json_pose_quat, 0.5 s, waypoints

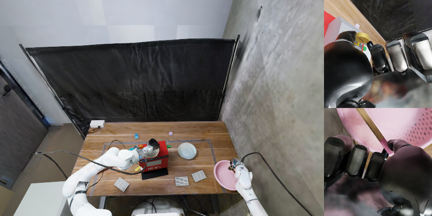R 429 -579 135, 15 18 -97, -68 73 4, 0, tips 10 -153 234, 8 -161 235, 13 -140 144, 30 -147 140, 45 -146 122. L 485 24 413, 84 8 -54, 14 -99 8, 27, tips -39 141 238, -40 177 238, -17 145 148, 0 151 137, 18 158 128. Camera -85 -9 1340, 71 -4 -71, -5 -100 1
{"right": {"position": [0.429, -0.579, 0.135], "rotation": [0.102, -0.360, 0.926, 0.060], "gripper": 0.000, "thumb": [0.010, -0.153, 0.234], "index": [0.008, -0.161, 0.235], "middle": [0.013, -0.140, 0.144], "ring": [0.030, -0.147, 0.140], "little": [0.045, -0.146, 0.122]}, "left": {"position": [0.485, 0.024, 0.413], "rotation": [0.002, 0.873, 0.083, 0.480], "gripper": 0.027, "thumb": [-0.039, 0.141, 0.238], "index": [-0.040, 0.177, 0.238], "middle": [-0.017, 0.145, 0.148], "ring": [0.000, 0.151, 0.137], "little": [0.018, 0.158, 0.128]}}

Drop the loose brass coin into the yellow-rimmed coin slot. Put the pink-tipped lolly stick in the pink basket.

{"right": {"position": [0.430, -0.585, 0.120], "rotation": [0.100, -0.361, 0.926, 0.054], "index": [0.008, -0.160, 0.235]}, "left": {"position": [0.491, 0.020, 0.408], "rotation": [0.006, 0.873, 0.078, 0.481], "gripper": 0.000}}
